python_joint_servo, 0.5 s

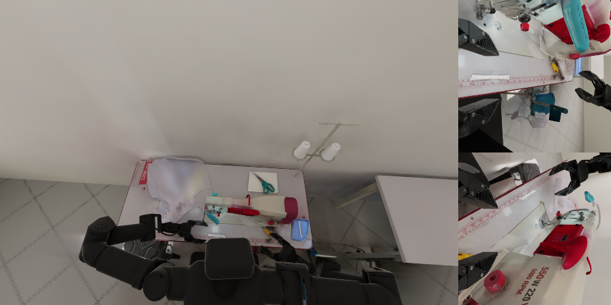R joints -13 -106 92 -130 -30 -35 -11, 185 -224 141, 50 68 -54, 81 -59 0, 75. L joints 74 107 17 -120 34 -21 -17, 203 122 104, -2 -84 -54, -100 3 0, 75. Camera 79 4 1325, 48 1 -88, 5 -100 2
right.servo_j([-0.220, -1.850, 1.608, -2.269, -0.516, -0.606, -0.191])
right.gripper.move(0.075)
left.servo_j([1.284, 1.865, 0.289, -2.102, 0.590, -0.363, -0.296])
left.gripper.move(0.075)

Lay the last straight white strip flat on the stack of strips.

finish()
